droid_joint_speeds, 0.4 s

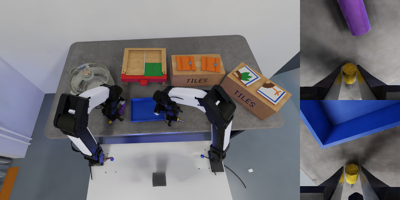R joints 46 110 70 -63 7 -23, 211 -117 16, -11 -26 -96, 94 -34 -1, 21. L joints -18 98 55 -58 -6 22, 216 253 17, -21 18 -96, -65 -76 0, 20. Camera -117 22 862, 47 0 -88, -3 -100 -2

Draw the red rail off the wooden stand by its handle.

[0.00, 0.01, 0.00, 0.01, 0.00, 0.00, 0.60, 0.02, -0.01, -0.01, 0.01, 0.02, 0.01, 0.60]
